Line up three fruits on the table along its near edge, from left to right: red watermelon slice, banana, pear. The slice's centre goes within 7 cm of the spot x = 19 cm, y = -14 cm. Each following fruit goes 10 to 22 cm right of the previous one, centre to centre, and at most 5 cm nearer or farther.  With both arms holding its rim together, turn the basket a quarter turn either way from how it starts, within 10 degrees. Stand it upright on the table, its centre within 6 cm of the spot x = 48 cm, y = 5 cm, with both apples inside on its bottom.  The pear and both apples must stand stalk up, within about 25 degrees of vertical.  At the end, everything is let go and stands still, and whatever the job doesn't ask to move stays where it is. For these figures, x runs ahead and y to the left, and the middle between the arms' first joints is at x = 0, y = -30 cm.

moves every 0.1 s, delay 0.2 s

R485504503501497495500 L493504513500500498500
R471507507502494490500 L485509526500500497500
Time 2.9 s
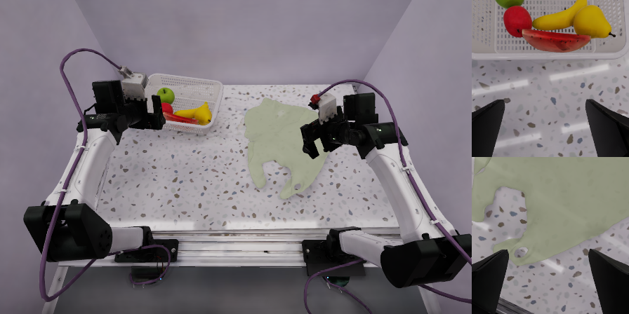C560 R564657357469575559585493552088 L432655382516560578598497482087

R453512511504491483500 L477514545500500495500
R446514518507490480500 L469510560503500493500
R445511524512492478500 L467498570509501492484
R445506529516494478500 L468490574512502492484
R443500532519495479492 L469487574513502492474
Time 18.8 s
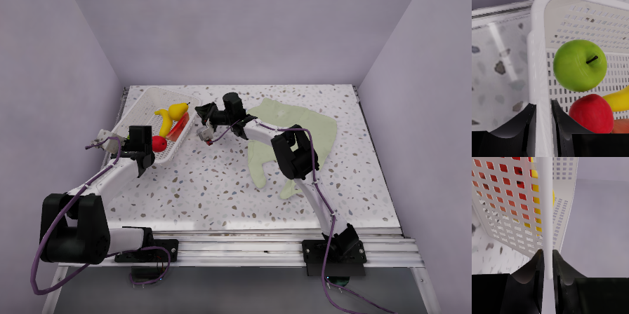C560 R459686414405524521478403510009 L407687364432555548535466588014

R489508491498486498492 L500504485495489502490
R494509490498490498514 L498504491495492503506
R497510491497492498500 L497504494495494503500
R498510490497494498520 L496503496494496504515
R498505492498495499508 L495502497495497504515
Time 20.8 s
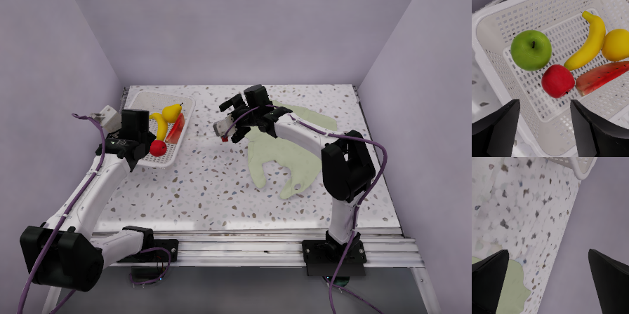C560 R496671395431558543469422555087 L420667365452560564567478571055

R580492452469544504500 L522518548492540505500
R581494452469545508500 L521515548494540505494
R582495452470546511500 L521512548495540505494
R579495450472546515500 L520509546496541506495
R576493449474546518500 L519508545496541506500
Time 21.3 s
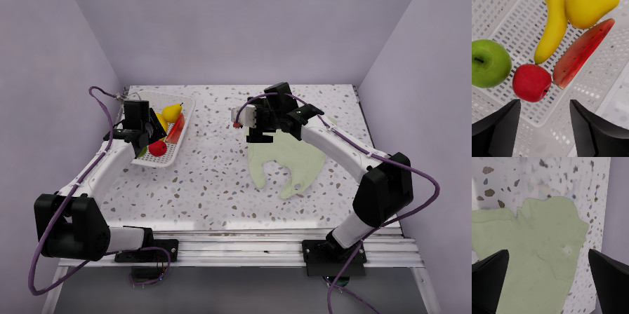C560 R523664381452571551508445583087 L428674379480566572592488537051

R574492449477546522500 L518508543496541506500
R571491450480546525500 L517510541496541506500
R561494452483542525500 L516512535496539505500
R549495456487537525500 L514515528495537505500
R525500469490522518500 L509517516494527504500
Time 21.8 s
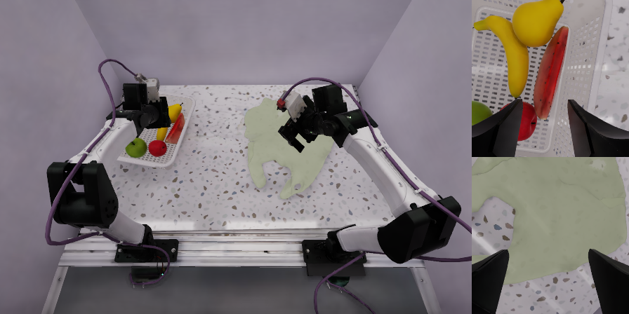C560 R554658367468575558565473571087 L435673394508567573600494495049

R507505479492511512500 L504517507494518503500
R494507488494502507500 L501517500494510501500
R491508491496499505500 L498516500495506501500
R493507493497498503500 L497515502495504500500
R493507494497498503500 L496514502495503500500
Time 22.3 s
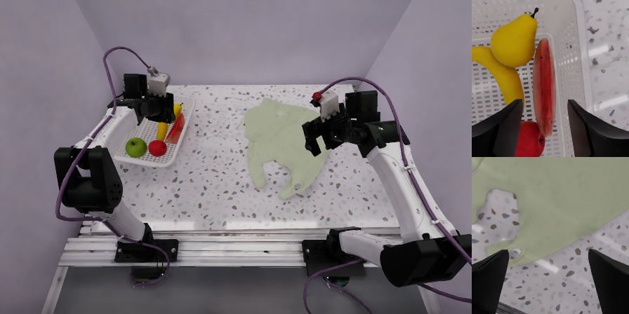C560 R565656359473574562586489550087 L439674399523569569596497471049

R493506494498497502500 L496514502495503500500
R494506494498497502500 L496514503495502500500
R494506494498497502500 L496513503496502500500
R494506494498497502500 L496513504496502499500
R494506494498497502500 L496514504496502499500
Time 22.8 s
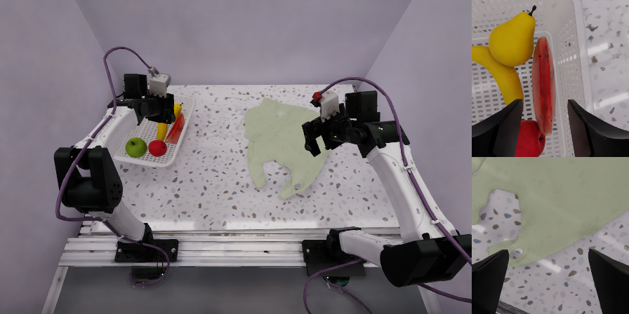C560 R565656359472574561586491550087 L439674399524569568595497469049

R494506494498497502500 L496514504496502500500
R494506494498497502500 L496514504496502500500
R494506494498497502500 L496514504496502500500
R495506494498498502500 L496514504496502500500
R495505495498498501500 L496514504496502500500
R496503497 L496514504496502500500
R497500498 L496513503496502500500
R497500498 L497509500497501499500
R497500498 L499503499
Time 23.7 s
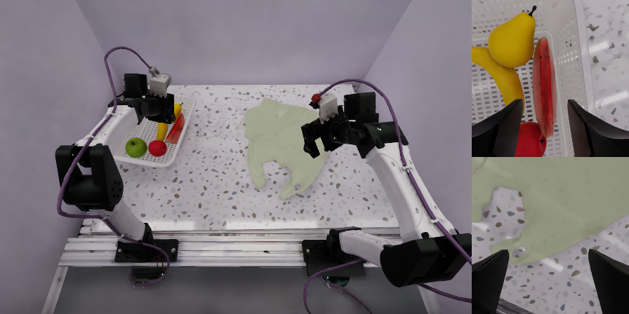C560 R564657358471575560586493551087 L439676400524570567595497469049

R497500498
R497500498
R497500498
R498500498
hold
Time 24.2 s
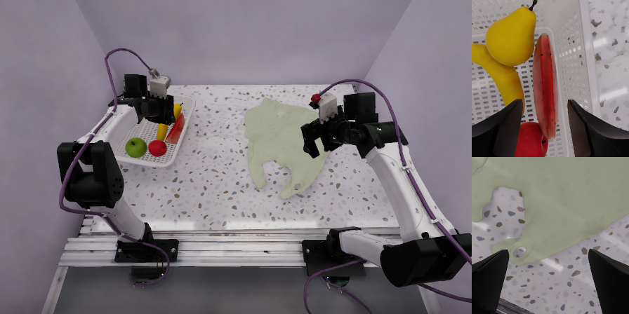C560 R564657358470575559585493552087 L438678400525572565595496468049

hold
hold
hold
hold
hold
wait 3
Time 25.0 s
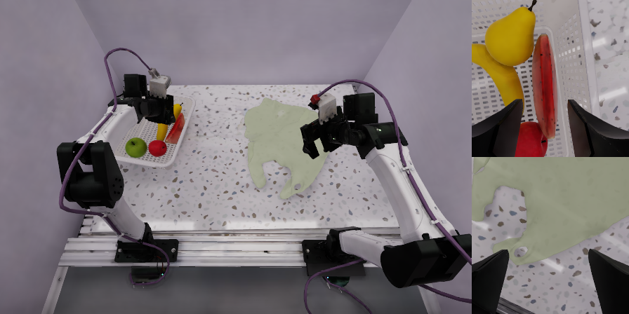C560 R564657357470575559585493552087 L438677400525572565595496468049

hold
L496511502495500502500
L492521504490499504500
L494537504484498506500
L498552499477497508500
L500556492475497509500
L503551490475497510500
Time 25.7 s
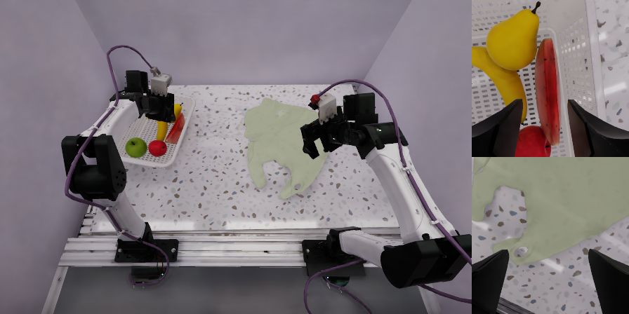C560 R564657357470575559585493552087 L437681403524576560595495468049

L505542489480498508500
L505535491485498507500
L503529492490498505500
L502525493492498505500
L502517495495498504500
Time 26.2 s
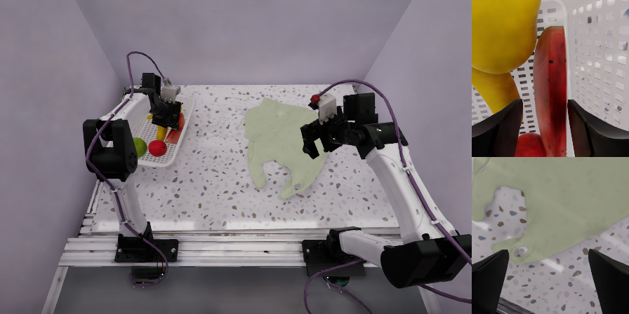C560 R564657357470575559585493552087 L437697403518589542595495471049

L503511496496498503500
L503508496497498503460
L503507496498498503460
L503507496497498503464
L504507496497498502471
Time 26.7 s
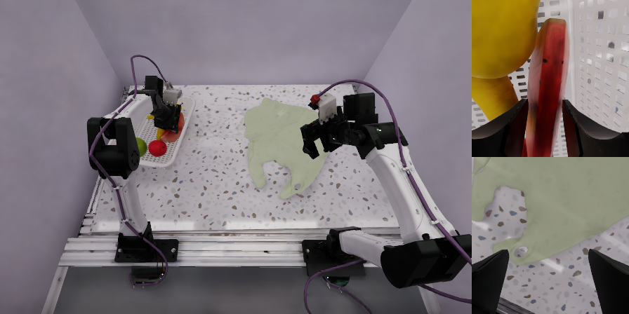C560 R564657357470575559585493552087 L437701402516591539596495471033

L504507496497498502471
L504507496497498502471
L505489491497499502490
L506472488496500501490
L502449486497501500490
L498431486498502500490
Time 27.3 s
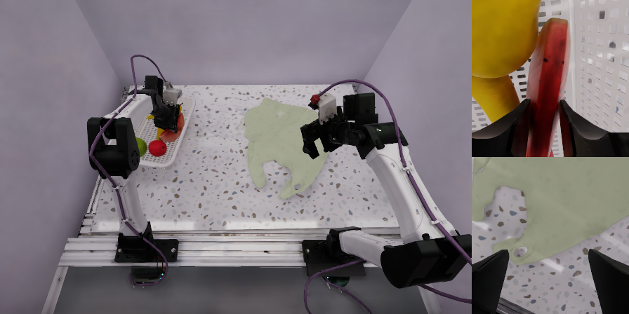C560 R564657357470575559585493552087 L437700402516591538596495472030

L498420477500503499490
L500416468501503498490
L508429449
L516442436500500499490
L526461426
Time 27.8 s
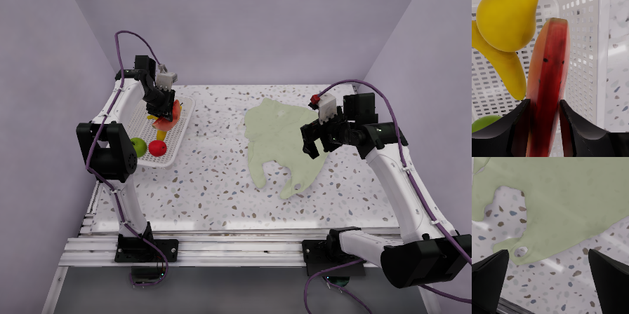C560 R564657357470575559585493552087 L437677400517590540595495470030

L534478419498499499490
L539495419497498499490
L536506422498496500490
L529519428498494501490
L526526433500493501490
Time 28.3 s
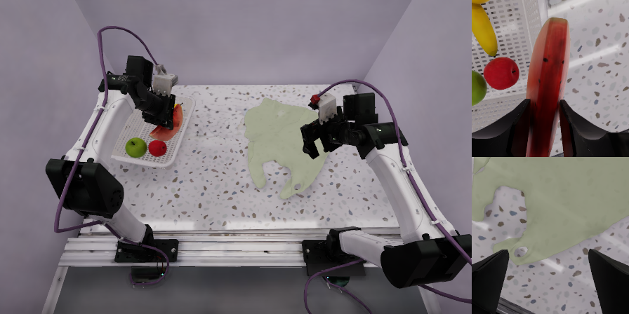C560 R564657357470575559585493552087 L447661374521588542594493466030

L521536440502493502490
L517544444502493502490
L513551449503492502490
L510554453504492502490
L508559458504492502490
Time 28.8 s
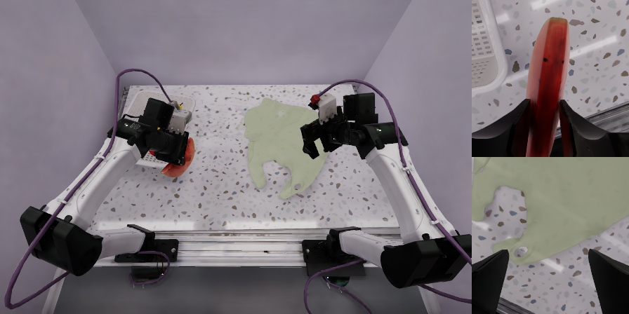C560 R564657357470575559585493552087 L457671346521589540594493466030

L506560463505492502490
L503556475505491502490
L501551485505491502490
L499540497505491501490
L498533503506493501490
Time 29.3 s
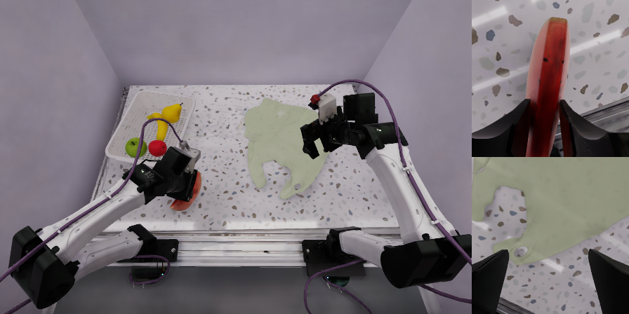C560 R564657357470575559585493552087 L461691327519590540594495466030

L498523504505494501490
L497516503504495501490
L497512502503496502490
L495511500502497503490
L493512498501497503490
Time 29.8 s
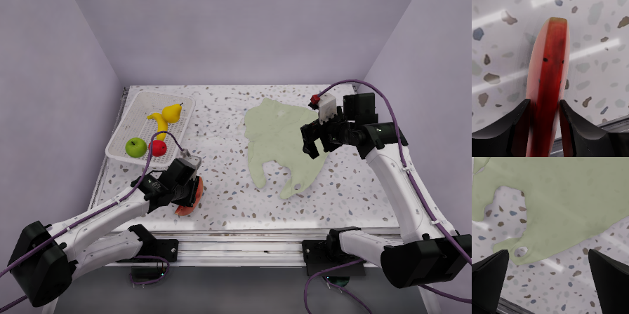C560 R564657357470575559585493552087 L462699327519588544595494470030

L492513497500497504490
L492513496500497504490
L492513496500497504490
L492513496500497504490
L492513496500497504490
L492513496500497504490
L492513496500497504490
L492513496500497504490
L496517498500499502490
L501520500500500500490
L503515502
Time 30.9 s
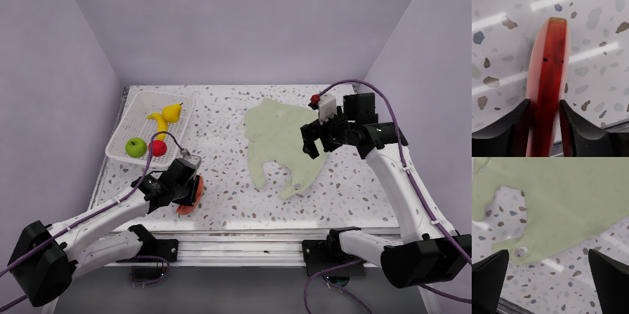C560 R564657357470575559585493552087 L462699327519587545596494471030

L504509503
L502507500
L500508497
L498501496498501500526
L497495495498501501526
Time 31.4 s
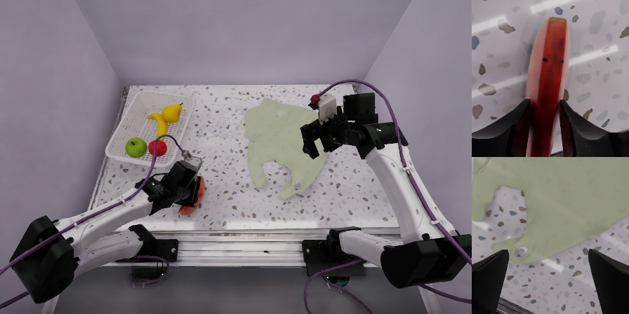C560 R564657357470575559585493552087 L463702329520586547595494471030

L496479494498500501525
L495463493498499501500
L493442503500497501500
L491430511500495501500
L480436522499494503500
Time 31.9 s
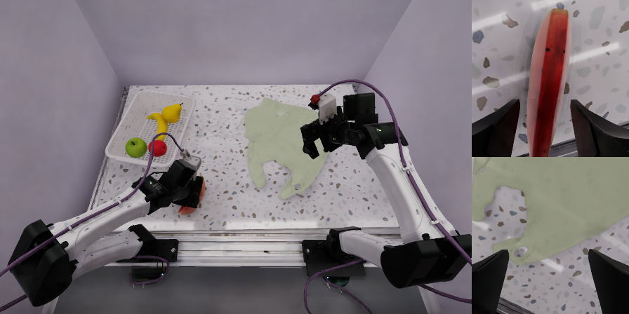C560 R564657357470575559585493552087 L462697328519587546596494471055

L469446529497493505500
L460463536496495506500
L459471539495498506500
L459479544497500504505
L462481549499502503505
